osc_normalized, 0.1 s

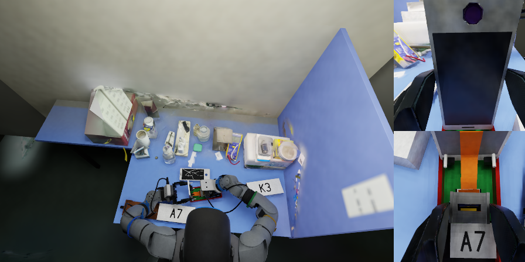R 231 6 40, -13 60 -79, 98 20 -1, 37. L 214 78 103, 21 -97 11, -98 -22 -1, 64. Camera 6 42 1026, 50 2 -87, 8 -100 2

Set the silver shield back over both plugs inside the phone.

[0.000, 0.000, 0.000, 0.000, 0.000, 0.000, 0.23, 0.000, 0.000, 0.000, 0.000, 0.000, 0.000, -0.28]
